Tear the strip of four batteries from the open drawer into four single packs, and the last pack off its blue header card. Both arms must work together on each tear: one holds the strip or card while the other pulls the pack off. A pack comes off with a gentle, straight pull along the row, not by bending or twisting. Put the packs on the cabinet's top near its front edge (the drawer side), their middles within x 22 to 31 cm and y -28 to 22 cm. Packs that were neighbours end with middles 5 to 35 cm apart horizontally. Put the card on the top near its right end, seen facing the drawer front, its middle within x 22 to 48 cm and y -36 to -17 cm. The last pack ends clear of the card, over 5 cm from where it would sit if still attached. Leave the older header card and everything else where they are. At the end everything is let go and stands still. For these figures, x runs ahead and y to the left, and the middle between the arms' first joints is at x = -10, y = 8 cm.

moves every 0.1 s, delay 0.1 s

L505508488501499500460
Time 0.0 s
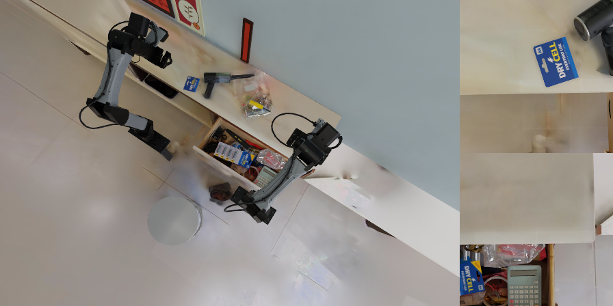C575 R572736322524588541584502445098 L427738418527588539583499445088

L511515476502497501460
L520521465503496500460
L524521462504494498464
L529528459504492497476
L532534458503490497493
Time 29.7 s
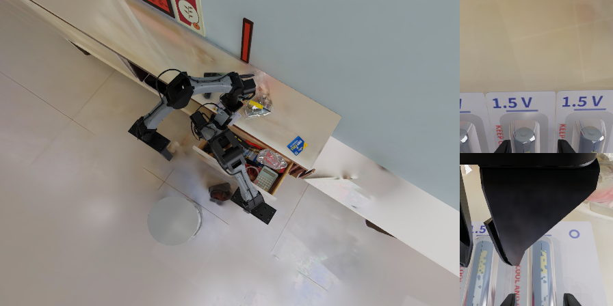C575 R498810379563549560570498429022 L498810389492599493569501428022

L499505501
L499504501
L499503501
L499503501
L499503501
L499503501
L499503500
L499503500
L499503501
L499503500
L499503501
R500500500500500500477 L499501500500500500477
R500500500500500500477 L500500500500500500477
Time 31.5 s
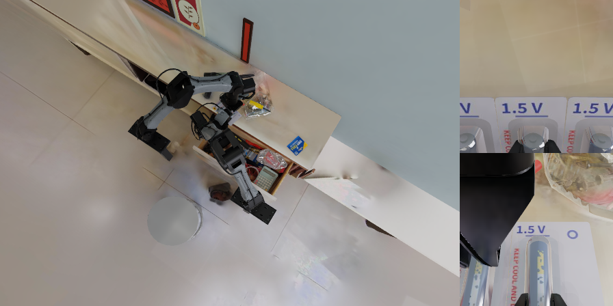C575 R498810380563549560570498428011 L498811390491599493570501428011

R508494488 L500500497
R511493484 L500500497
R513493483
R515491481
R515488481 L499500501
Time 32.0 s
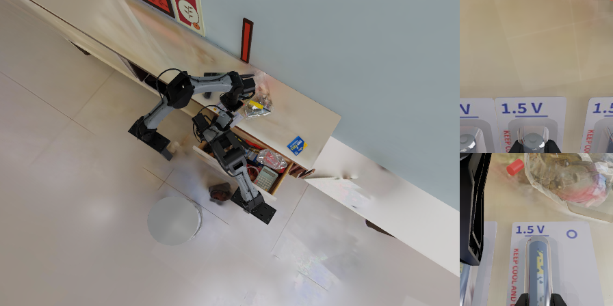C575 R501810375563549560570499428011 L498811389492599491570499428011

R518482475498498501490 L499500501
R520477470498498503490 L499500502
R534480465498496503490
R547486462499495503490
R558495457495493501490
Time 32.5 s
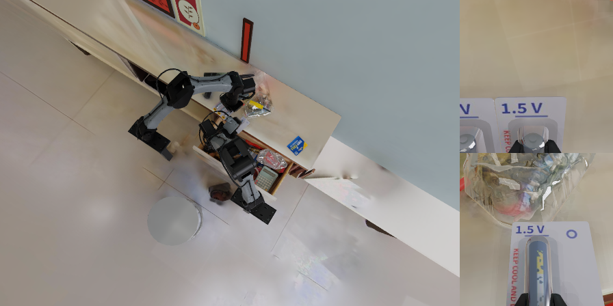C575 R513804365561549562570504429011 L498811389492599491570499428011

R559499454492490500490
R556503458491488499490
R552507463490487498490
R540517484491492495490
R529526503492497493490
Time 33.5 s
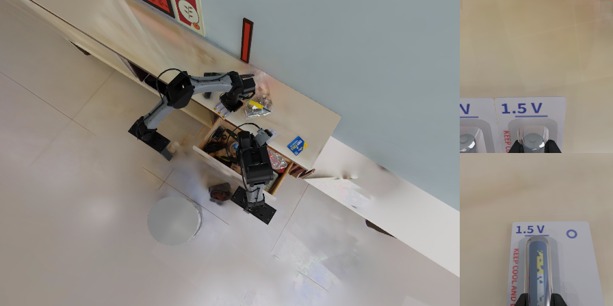C575 R544810354563549560570499428011 L498811390492599492570500428011

hold
hold
R499501500499498500514 L500500500500500500514
R499501500499498500514 L500500500500500500513
R498500497500499501511 L500494500501500499510
R497500494 L500488500501500498500
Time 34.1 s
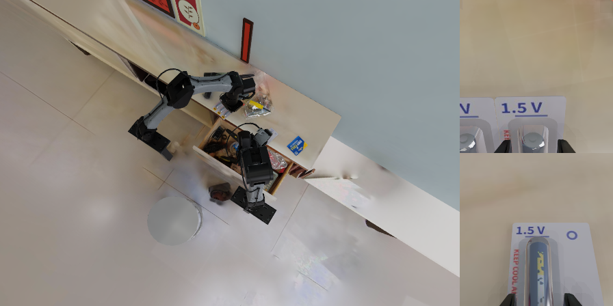C575 R544810354563549561570498429023 L498811390492599492570500428022

R490492487 L500484500
R484484480 L501479500
R471468480505500502500 L501474500501500497500
R462456484509502503500 L505470502502500495500
R447464499507500503500 L505464502504500495500
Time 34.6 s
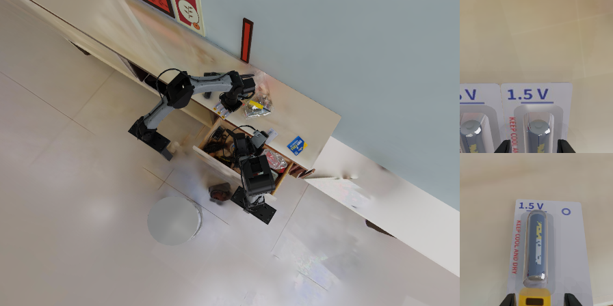C575 R536805346561554558573491432023 L496809389489599491570501428022

R436471518508499505500 L505459501507499495500
R426481528505495508500 L505452501509500495500
R423490528501493510500 L503448500510500495500
R422490529500492511500 L492458500513500495500
R420490529499491511500 L480469500515500496500
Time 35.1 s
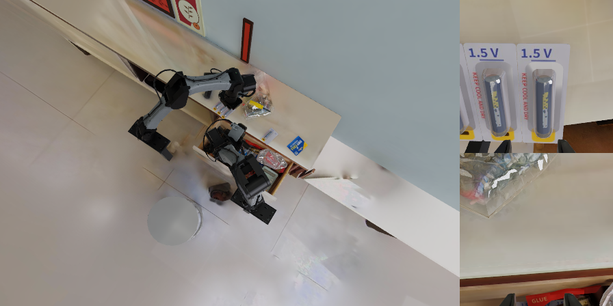C575 R507797357552557564580494440023 L496798389490599500569507428022

R424490528500494507500 L473484503511500498500
R428489527501497504500 L474496508508500500500
R453501529503503502500 L481513507501500502500
R476511533506508501500 L486525503495500503500
R499516526505509498500 L497520505494501500500
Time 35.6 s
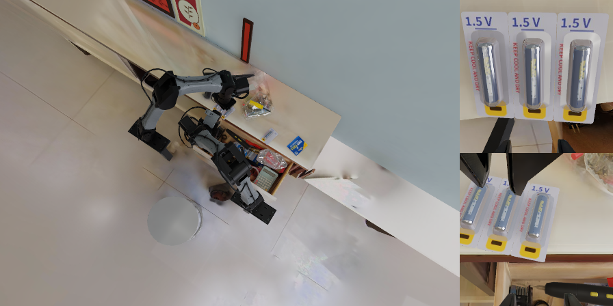C575 R481797373546559566582499443023 L488799391490599508570512429022

R511516519505509496500 L505516505493501498500
R513506510504507497500 L505513501493502499500
R506499505504504498500 L504509499494502499500
R501495503504502500500 L505504499496501498500
R500496502503501500500 L505501499497501498500
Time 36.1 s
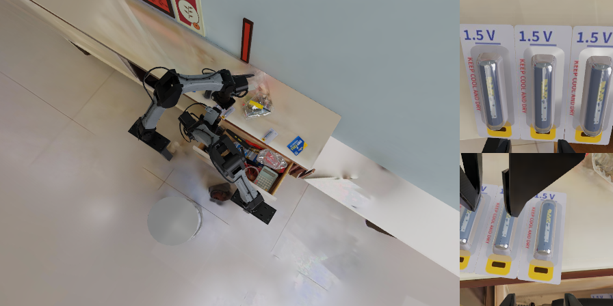C575 R484801376552557564579497439023 L488802392489599504569510429022

R500497501 L505501500498501498500
R501497500 L505501500
R501497500 L505501500
R501497500 L505501500
R501497500 L505501500
R501497500 L505501500
R501497500 L505501500
R501498500 L503501500
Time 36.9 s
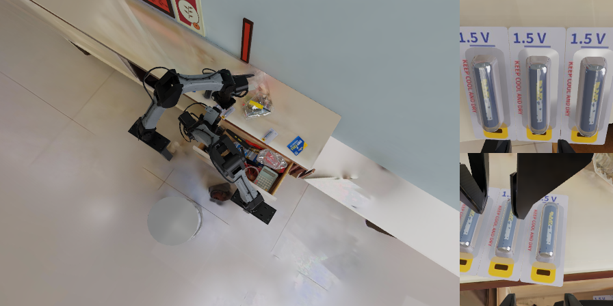C575 R484800376552556564579498438023 L489802392491600503569508428022

hold
hold
hold
hold
R506506507502504499500 L504511505496499500500
R513513514503508498500 L508522509493499500500
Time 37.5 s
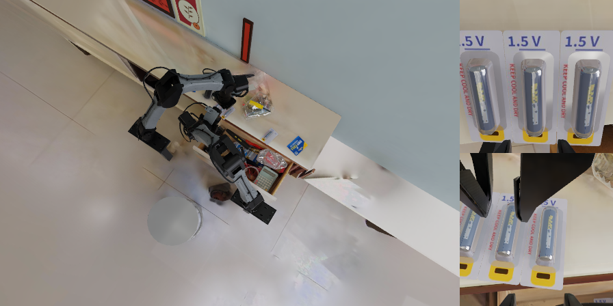C575 R484800376553555565578498438023 L490803392492600501569507428022

R519521521504510497500 L509528510491500501500
R524525522503510497500 L507526507491500501500
R520521518503508497500 L506513501494501499500
R515515514502506496500 L503503498497501499500
R507508509501503497500 L503499497
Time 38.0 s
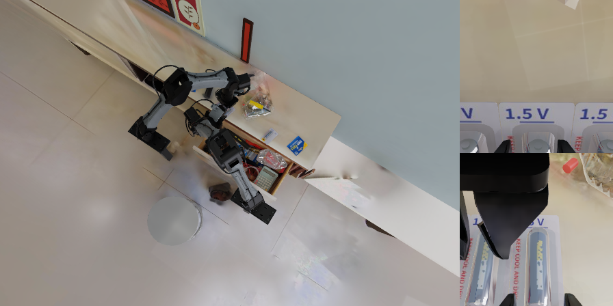C575 R492809384562551560570498429023 L492812396490599492570502429022

R503503505 L502499498
R501501503 L502499498
R500501503 L501499498
R500501503 L501499498
R500502502 L501499498
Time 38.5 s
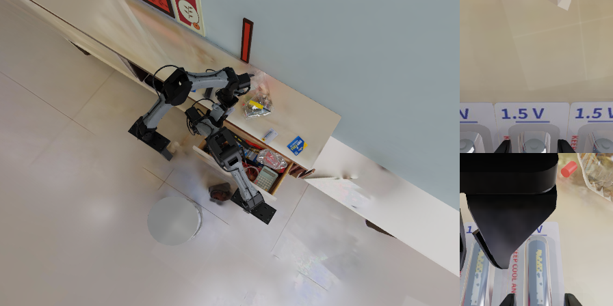C575 R493809384563549559569498428023 L492812396490599492570501428022

R501502502 L501499498
R501503502 L501499498
R501503502 L501499499
R501502502
R501502502
R501502502
R501503502
R501502502500500500477 L500500499500500500477
R501502501500500500477 L499500500500500500477
R501503500499500500491 L499500500500500500490
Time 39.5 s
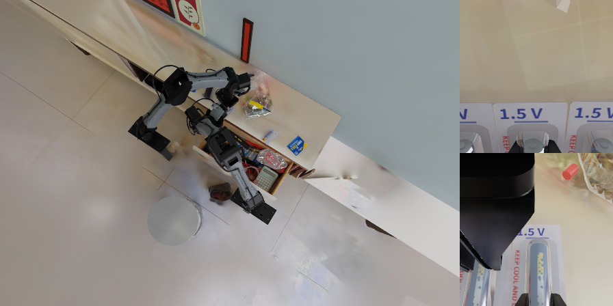C575 R493809385564549560569498428010 L493812396491599492570501428011

R500503500499500500491 L499500499500500500490
R501499498499500500491 L500500499500500500490
R501495495499499500491
R505494492
R508493488
R511493485
R512493485 L498501501
R513492484 L497501503
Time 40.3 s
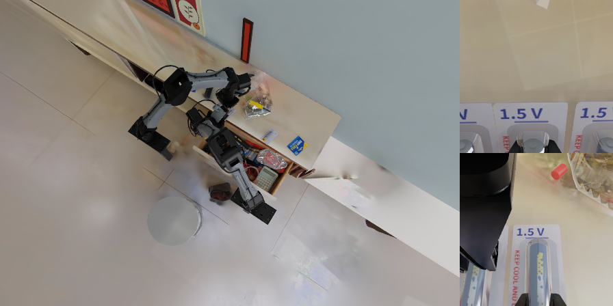C575 R495809382564549560569498428010 L493812395492599490570499428011

R512491485 L497501503
R510484479 L497501503
R508477473500498501491 L497500502
R520477468500497503491 L497500502
R534482465498496505491 L497501502
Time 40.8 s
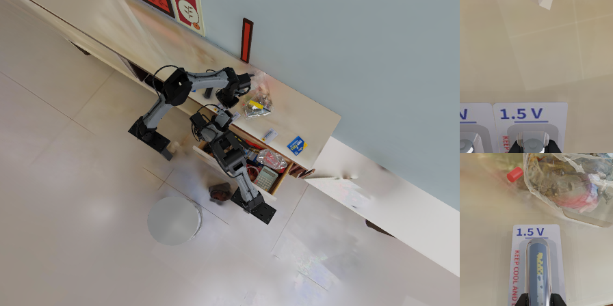C575 R501805373564549560569498428011 L493812395492599491570499428011

R544490462496492504490 L497500502
R552495461493489503490 L497501502
R552503466491488500490 L497500502
R548509472491488498490 L497500502
R536519491492494494490 L497500502
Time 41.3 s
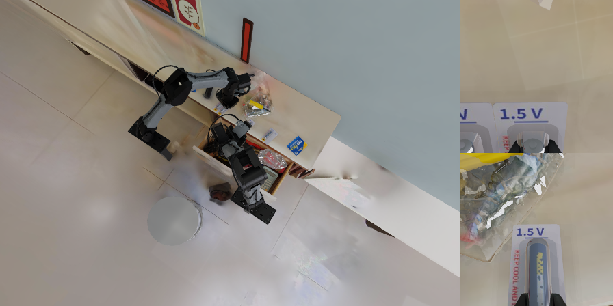C575 R522801361557550565572507431011 L493812395492599491570499428011

R526525505492499492490 L497501502
R514524510494500493490 L497501502
R510519508496501496490 L497501502
R504506507 L497500502
R501501505 L498500502
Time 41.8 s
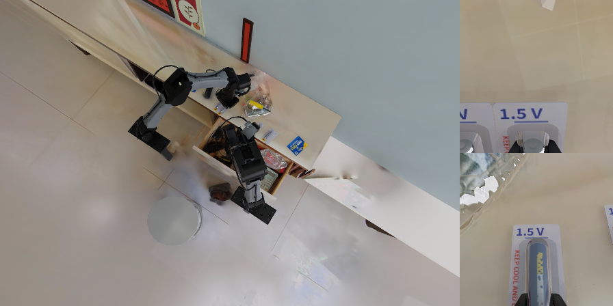C575 R530809363561549562571500429011 L493812395491599491570500428011

R500501502 L498501501
L498500501
L498500501
L498500501
L498501501
L498500501
L498500501
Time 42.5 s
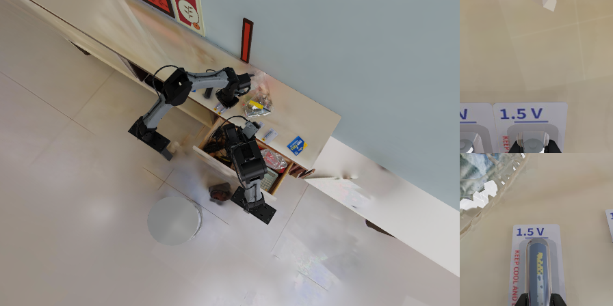C575 R531809363562549562571499430011 L493812395491599491570500428011

L498500501
L498500501
L498500501
L498501501
R499501500500500500514 L498500501500499501514
R499501500499500500514 L498500501500499501513
R497497500501499501511 L499495501501500499510
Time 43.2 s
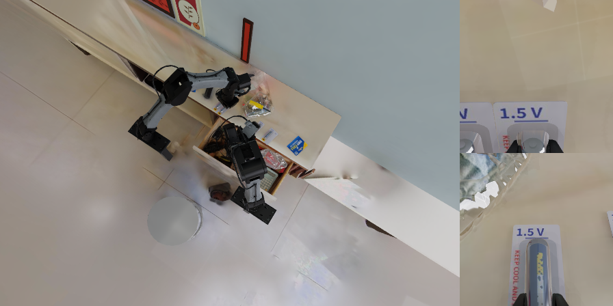C575 R530809363562549562571499430023 L493812395491599492569500428022

R495492500503499502500 L501489501501500498500
R489483492503499501500 L500484500
R482474485503499501500 L501479500
R468462481504500502500 L502472501501500497500
R459454479506501503500 L504467502502500496500
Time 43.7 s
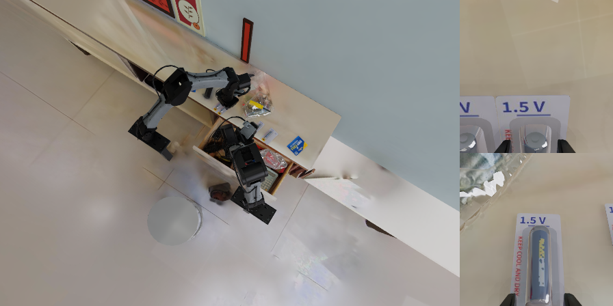C575 R526806358560553560574493433023 L492810395490599491569500428022

R440464500506499506500 L503459501506500496500
R426476519505496510500 L502452501509500496500
R419485530503494511500 L494451501513499496500
R420491528498492510500 L486456500515499497500
R421491528498494508500 L477468498514500499500
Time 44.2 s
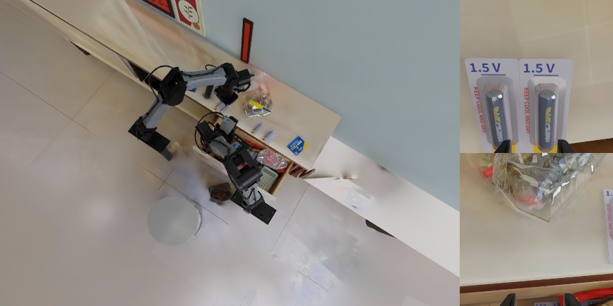C575 R497796365551558564580495440023 L491798396491600500569506428022

R421489528499495507500 L471481499512500500500
R446499531503501503500 L475505502505500502500
R472508534505507500500 L479521503498500503500
R498515527505510497500 L492521505495500501500
R512515521506510495500 L501516507493500499500
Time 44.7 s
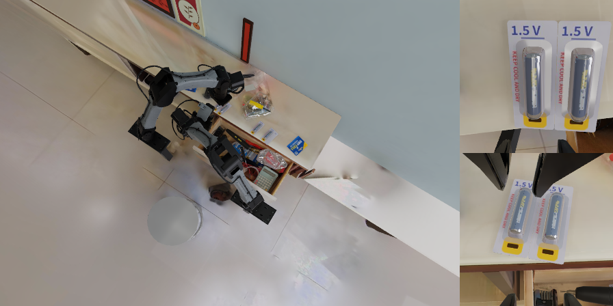C575 R475799380549560564580498440023 L484800397491599507569511429022

R515506511505507496500 L504512503494501499500
R510498505505505497500 L505508499495501499500
R503494502504503498500 L506501498497501498500
R501494501504502499500 L506498499498501498500
R501496500503502498500 L505499499498500498500
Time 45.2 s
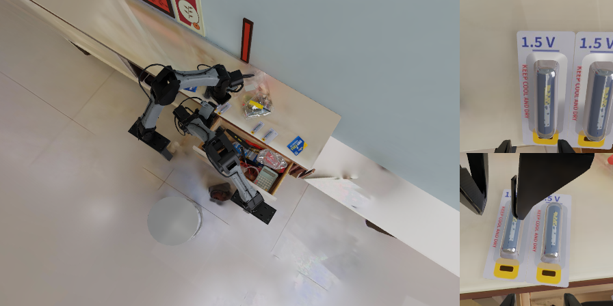C575 R478800382552558563578498437023 L484802398490599504569510428022

R502497499502501498500 L504500498
R502497499502501498500 L503500498
R502498499502501498500 L503500498
R502498499502501498500 L503500498
R502497498502501498500 L503500498
R502497498502501498500 L503500498
R502498498502501498500 L503500499
R502498499502501498500 L503500500
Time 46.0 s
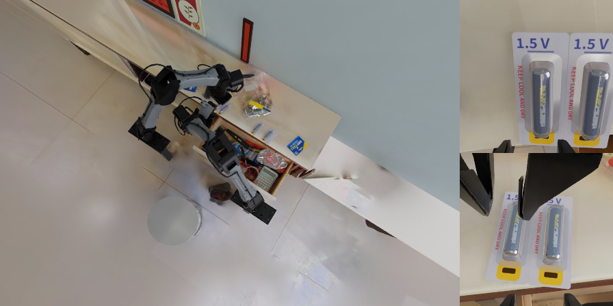C575 R478800382552557563578498437023 L484802398491600502569508428022

R502498498502501498500
R502497498502501498500
R502498499502501498500
R502497499502501498500
R502498498502501498500
R502498498502501498500
R502498498502501498500
R502497498502501498500
R509506505503504497500 L503511502496500500500
R516515511504507497500 L507522505493500500500
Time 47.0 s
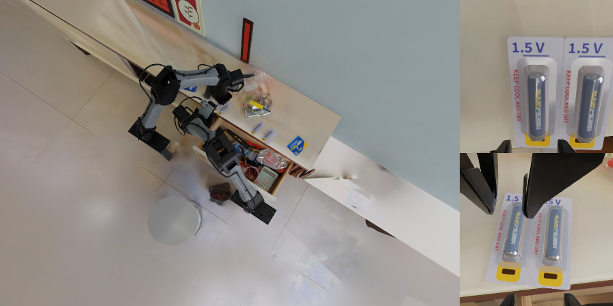C575 R478800383553557563577499437023 L485803398492600501569507428022

R522523516505509496500 L508528506491500501500
R527525519505510495500 L508526506492500500500
R523517517505508495500 L507513502495501499500
R517511514504506496500 L505503500497501498500
R509502509503504497500 L505498499
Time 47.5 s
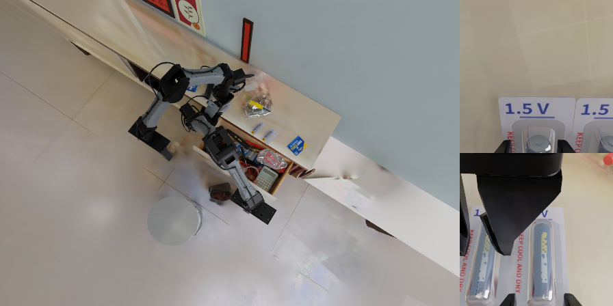C575 R487810389562552559570497429023 L487812401490599492570501428022

R504498505503502498500 L503500499
R502497502502502498500 L501500499
R503498500
R502499500
R503500499
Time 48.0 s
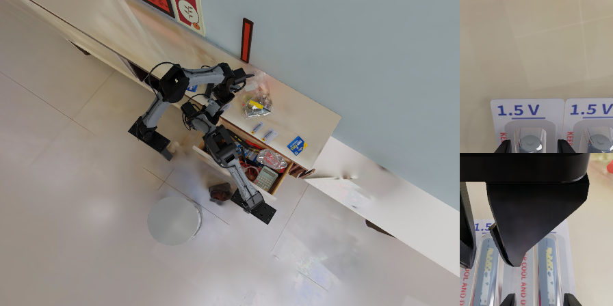C575 R487810391562551559569499428023 L488811400491599492569500428022

R503500499
R503499499
R503500499
R503500499
R503499499
R503500499
R503499499
R503499499501501498477 L500500500500500500477
R503499499501501498477 L500500500500500500477
R501500500501500499490 L501500497499500499490
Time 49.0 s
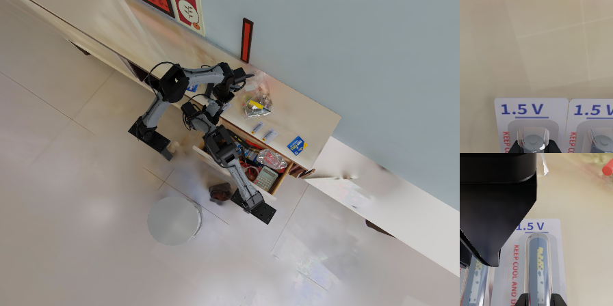C575 R487810390563550559569498428011 L487811401491599492570501428011

R501500499501500499490 L501500497499501500490
R501498498500500500490 L501500496499501500490
R500495496 L502500496
R503494493 L502500496
R507493490500499500490 L502500496
R510493486 L502500496
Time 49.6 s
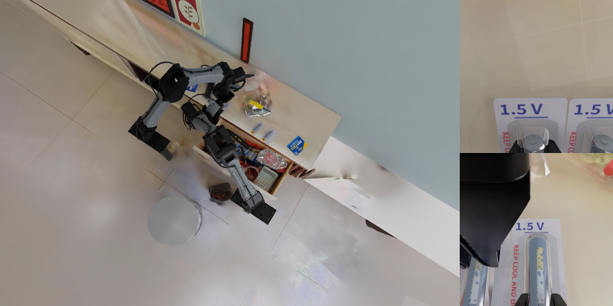C575 R488810390563550560569500428011 L488811401492599491570499428011

R512493484 L501500497
R512494483497498501490
R510495483496497503490
R514494483496497503490
R519493484496497503490
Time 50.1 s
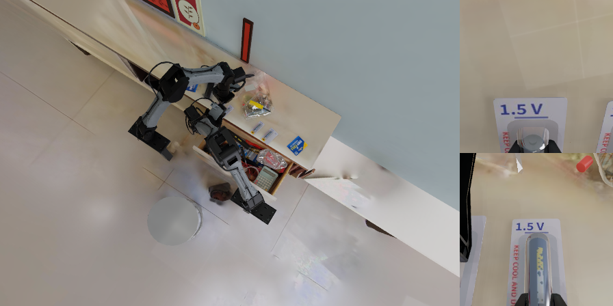C575 R492810384561551560571500429011 L488811401492599490570498428011

R518498492498500500490
R515503501500503498490
R509503503501502498490
R505503501
R503502499
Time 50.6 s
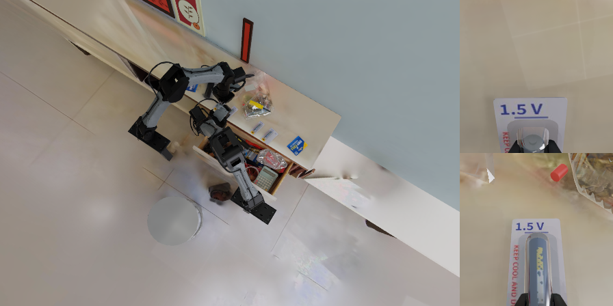C575 R496810385561551560570501428011 L488811401492599491570499428011

R503502498
R503502498
R503502498
R503502498
R503502498
R503502498
R502502499
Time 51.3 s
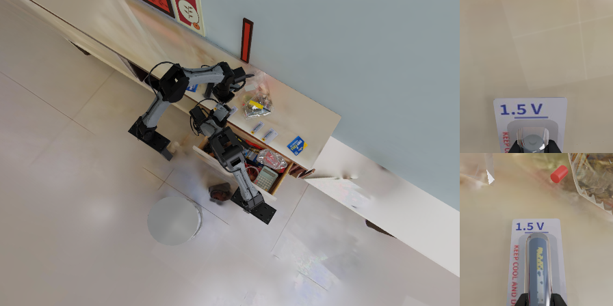C575 R496810385562551560569500428015 L488811401491599491570500428015

R502502498
R502502498
R502502498
R502502499
R502502499
R502501499
R502501499
R502502499
R502501499499500499530 L500500500500500500530
R502501499499500499530 L500500500500500500530
R498495499501500501521 L500494500501500499520
R493489499503499502500 L500488501
R487481494503499502500 L500482501501500498500
R483474488503499502500 L501477501501500497500
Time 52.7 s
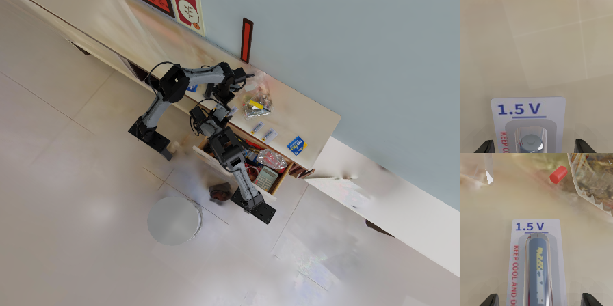C575 R497810384562551559569499428039 L487811401491599491569500428039

R475463481504499503500 L501471502502500497500
R467451478507500505500 L501464502502500496500
R472449472509501506500 L495455505505500496500
R479453466510502507500 L487448507508500495500
R488461466509502507500 L476444515513499489500
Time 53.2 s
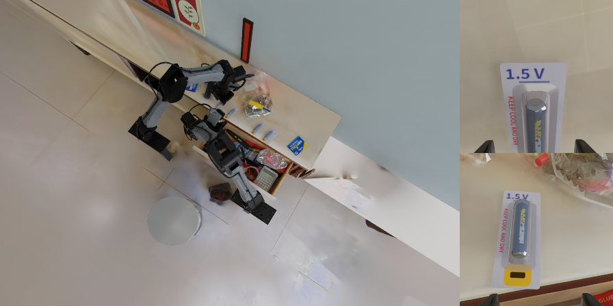C575 R488800370563552558571493430039 L485802400491599493569501428039

R494470468508502506500 L465446521517499485500
R497482483506503505500 L459458520514499488500
R499491496505503504500 L457469520511499492500
R499492501504502503500 L474487512505500496500
R498492501504501502500 L489497505500501498500
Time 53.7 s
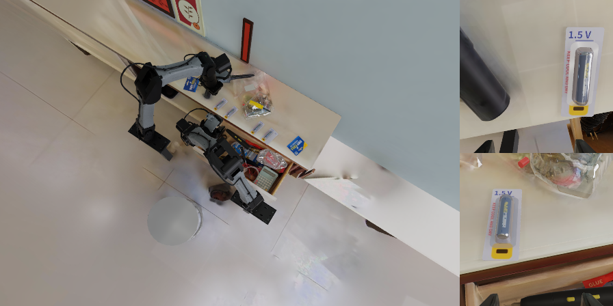C575 R487797365563551559570497428039 L475789407505600506571501430039

R498492501503501502500 L496500501
R498492501503500502500 L496499500
R498492501503500502500 L496499500
R498492500 L496499501
R498492500 L496500501
R498492500 L496499501
R498492500 L496499501
R498492500 L496499501
R499492500 L496499501
R499493500 L496499501
R499493501 L496500500
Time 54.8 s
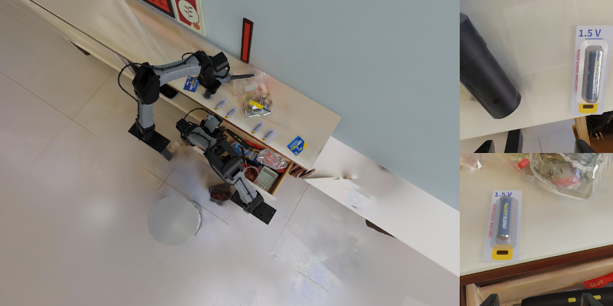C575 R487797365563551559569497428039 L475789407505600506570501429039

R499493500 L497500499
R499493500 L497499498
R499493500 L497499498
R499493500 L497499498
R499493501 L497499498
R499493501 L497499498
R499495500 L497498498
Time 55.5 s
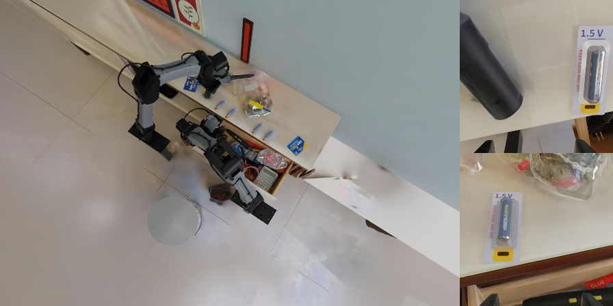C575 R487796366563551559569498428039 L475790407505600506570500429039

R499496500 L498497499
R500496500 L499496499
R500496500 L499496499
R499496500 L499496499
R500497500 L499496499
R499497500 L499496500
R500497500 L499497500
R500497500 L499497500
R500497500 L499496499
R500497500 L499496499
R500497500 L499496500
R500497500 L499496500
L499496500
L499496500
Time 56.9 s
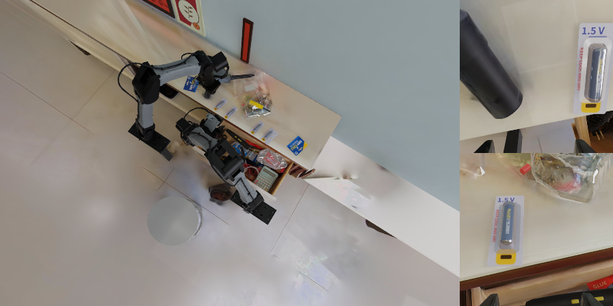C575 R487795366562551560569500428039 L475790407505600505570500429039

L499497499
L499497499
hold
hold
hold
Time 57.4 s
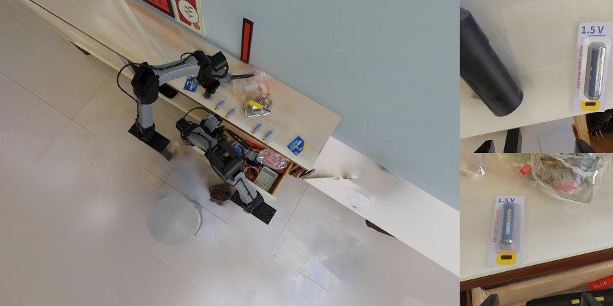C575 R487795366562551560569500428039 L474789407506600506570500429039

hold
hold
hold
hold
hold
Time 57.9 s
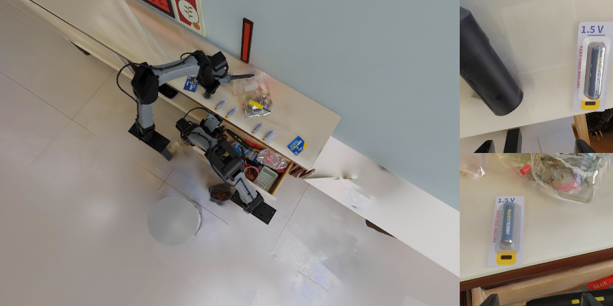C575 R487795366562551560569500428039 L474789407506600506570500429039

hold
hold
hold
hold
hold
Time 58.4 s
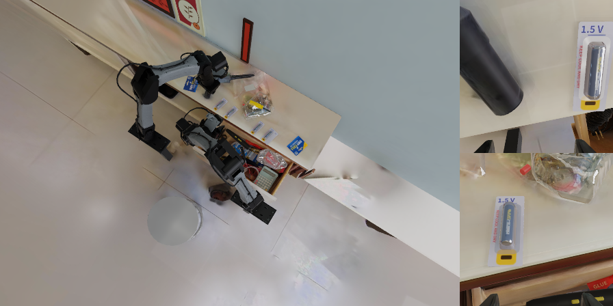C575 R487795366562551560569500428039 L474789407506600506570500429039

done
